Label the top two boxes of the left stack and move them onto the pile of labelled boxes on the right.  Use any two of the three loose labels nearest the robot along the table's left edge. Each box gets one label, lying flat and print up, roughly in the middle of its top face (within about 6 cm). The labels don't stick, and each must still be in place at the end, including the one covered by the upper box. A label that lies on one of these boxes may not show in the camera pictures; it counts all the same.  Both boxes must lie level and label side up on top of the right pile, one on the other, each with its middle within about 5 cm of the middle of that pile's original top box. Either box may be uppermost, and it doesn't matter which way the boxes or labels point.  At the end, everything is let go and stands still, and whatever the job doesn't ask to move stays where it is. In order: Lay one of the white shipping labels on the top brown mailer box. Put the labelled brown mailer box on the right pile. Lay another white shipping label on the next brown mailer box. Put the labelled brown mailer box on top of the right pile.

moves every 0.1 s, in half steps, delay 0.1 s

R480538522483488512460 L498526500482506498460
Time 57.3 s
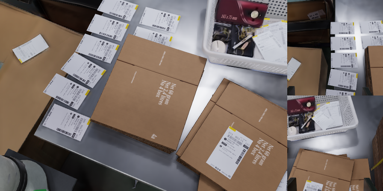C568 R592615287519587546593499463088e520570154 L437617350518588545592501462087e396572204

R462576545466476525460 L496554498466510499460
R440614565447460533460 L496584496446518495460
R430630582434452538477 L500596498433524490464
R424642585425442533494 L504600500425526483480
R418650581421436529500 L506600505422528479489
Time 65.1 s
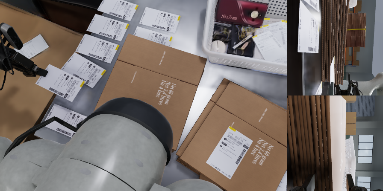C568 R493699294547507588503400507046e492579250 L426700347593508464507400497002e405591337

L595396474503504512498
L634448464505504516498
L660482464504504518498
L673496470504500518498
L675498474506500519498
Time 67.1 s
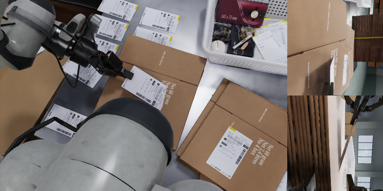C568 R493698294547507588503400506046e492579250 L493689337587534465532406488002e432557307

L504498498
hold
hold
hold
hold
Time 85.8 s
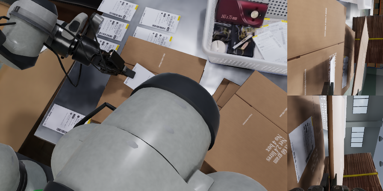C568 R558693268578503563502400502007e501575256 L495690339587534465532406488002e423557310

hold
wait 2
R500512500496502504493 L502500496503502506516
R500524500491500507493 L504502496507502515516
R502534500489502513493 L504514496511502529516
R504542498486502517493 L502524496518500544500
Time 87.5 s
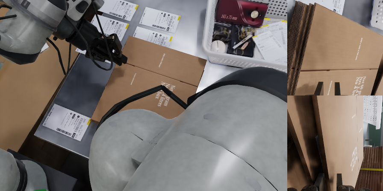C568 R554701266580534549528406519020e517559249 L487688351568572486573432499017e426547289

R423484483502488500525 L549474535491424529483
R392484512507476493525 L565486532491424529500
R364484538511468487524 L573492533491424529500
R348492542512468483510 L579494539491422527500
R348502540512468481500 L570500543492430523500
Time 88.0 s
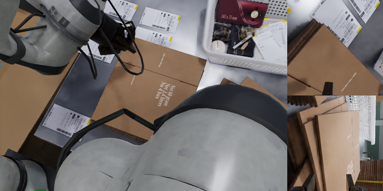C568 R538697269573530561524405518045e512559244 L496685358552585509577449538000e430545281

R394510522507480485500 L557506539492444517500
R397516529507478485500 L547510540495454516500
R436516524503486490500 L541510540497458514500
R418514541505480490500 L541506540497458512500
R439512533503486492500 L543502536499458512500
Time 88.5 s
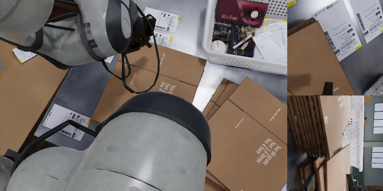C568 R517697275565519574514402514045e500568247 L506686363536592518567462564000e436548285

R414508544507478491500 L551500535499456512500
R435508530505484494500 L549498533501458510500
R412510542507478493500 L559500533497452512500
R433510530505484494500 L550502527497460510500
R412510542507478491500 L557504533497452516500
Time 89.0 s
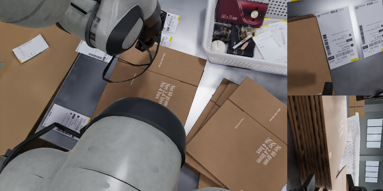C568 R504697282556514581509401511045e495573248 L513687367521595523551469580000e443551288

R421510547507480493500 L555520533497460512500
R431512552507482493500 L555536535499466510500
R462512547505488494500 L543556530501480506500
R486512545502494496500 L528570525504488504500
R495508530 L517560516504494502500
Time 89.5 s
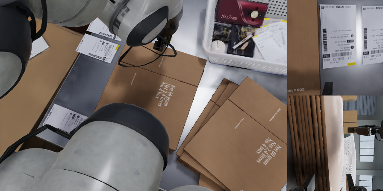C568 R493698291548508588505400507045e491578248 L519694370510597522536476590000e453556290

R496504518 L513544507506494499500
R493504507 L518518506507496495500
R492504503 L520498504505496494500
R492504503 L520488504505496494500
R492504503 L520484502505496494500
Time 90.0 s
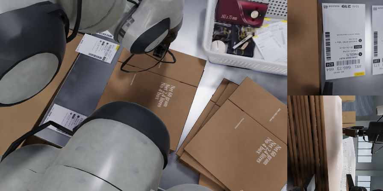C568 R494699293547507588504400506045e491579249 L519703371507597522536477590000e459561293

R492504503 L520484502505496494500
R494504501 L520484502505496494500
R496504502 L518486502505496494500
L510490501
L502494500
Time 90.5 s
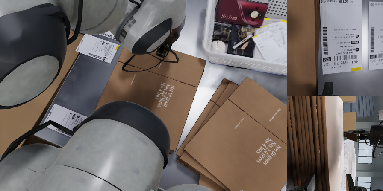C568 R493699294547508588503400507045e491579249 L521701371509597524535475590000e459561293

L498496502
L496498500
L496498498
L496498496
L498498496
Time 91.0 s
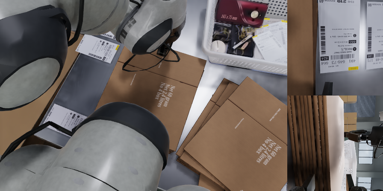C568 R493699294547508588503400507045e491579249 L521701372509596525534474590000e460561292

L498498496
L498498496
L498498496
L498498496
L498498496
L498498498
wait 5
L500502500500500500540
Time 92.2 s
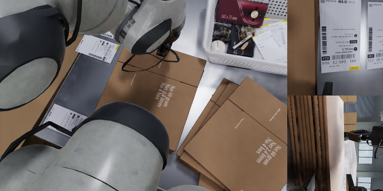C568 R493699294547508588503400507045e491579249 L521701371509596525534474590000e459560292

L500502500500500500540
L500502500500500500540
L500500500500500500540
L498504498498500502540
L496506496498500502540
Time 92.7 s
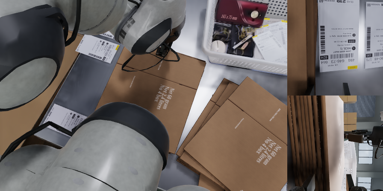C568 R493699294547508588503400507045e491579249 L522700372510596525534473590046e459560292

L496508496498500502535
L496508496498500502523
L498506498498500502510
hold
hold
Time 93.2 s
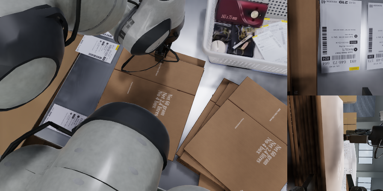C568 R492699294547508588504400507045e491579249 L521700371509596525533473591087e459560292

hold
hold
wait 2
L504502502
L505466509
L507428515
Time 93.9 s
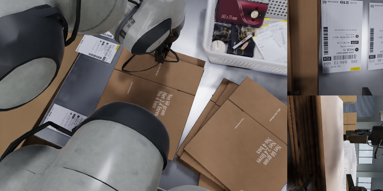C568 R492699294547508588504400507045e491579249 L521701371509597524533474591087e458560292

L498398520
L486376525
L445378525
L413390524
L379408523
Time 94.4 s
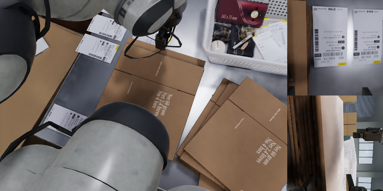C568 R492699294547508588504400507045e491579249 L520686375509597523533475591087e452555289

L358420519
L346426516
L342428514
L344426512
L348426510
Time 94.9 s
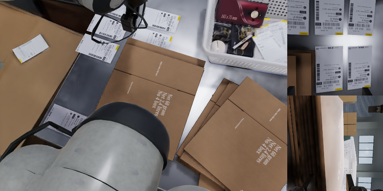C568 R492699294547508588504400507045e491579249 L496674381509597523533476591087e436548284

L393442502
L436460496
L473476491504504500500
L489488493506504503500
L492492497506504503500
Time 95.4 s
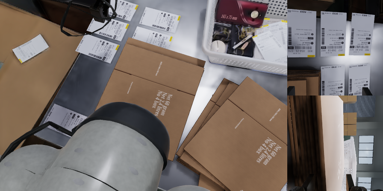C568 R493699294547508588504400507045e491579249 L481667382510597522532476591087e424544279

L492492499506502503500
L494490499
L496490500
L498490500
L498494500
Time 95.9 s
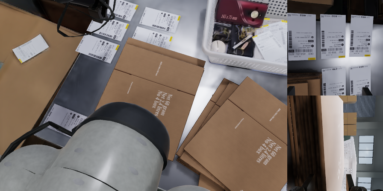C568 R493699294547508588504400507045e491579249 L480666382508597524535475590087e423544279

hold
hold
L500502504
L502502504
L502502504
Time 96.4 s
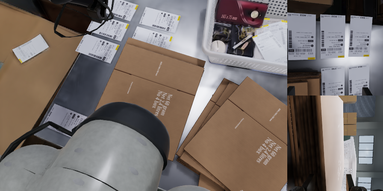C568 R493699294547508588504400507045e491579249 L480665381509597524534474590087e422544278

L504502502
L502502502
L502502502
L502502504
L502502504
R500500498500500500460 L502502504
R500500498500500500460 L502502504
R500500498500500500460 L502502504
R500500500500500500474 L502502504
R500498500500500500491 L502502504
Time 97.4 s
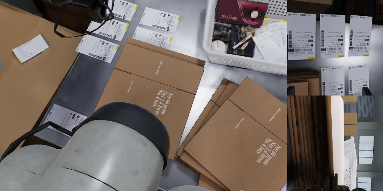C568 R493699294547508588504400507008e491579249 L480665381509597525534474590087e422544278

R500500500500500500493 L502502504
R500500500500500500493 L502502504
R500500500500500500493 L502502504
L500502504
hold
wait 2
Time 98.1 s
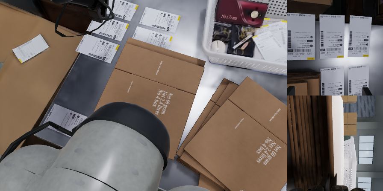C568 R493699294547508588504400507007e491579249 L480666382509597525534474590087e422544278

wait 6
R500486500502500498493
R500472498506500497493
R498450496509500493493
R495430491513500491493
R533440473511502493493
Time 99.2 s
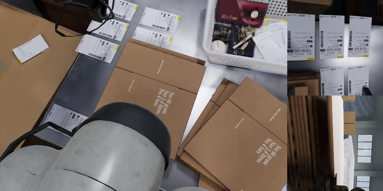C568 R493696294548506588503400505007e491578248 L480666382509597525534474590087e423544278

R570456454509504495493
R604472441506506497493
R620480437508508499493
R626486437508508501493
R626488439506508503493
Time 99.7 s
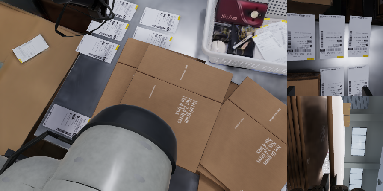C568 R509691284553502585498400503007e493574246 L480666382509597525534474590087e423544278

R623492445504512504493e508488497
R623494451503518506493
R622494459503524506493
R624494465505530507493
R627494471506532505493
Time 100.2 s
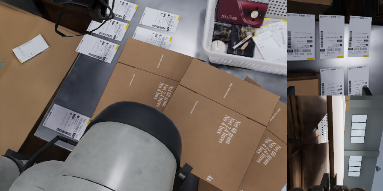C568 R533691273562502578498400504007e494573247 L480666382509597525534474590087e423544278

R629496474506534505493
R610496478504530504493
R592496480503526506493
R555494489506516505493
R528492499506508505493
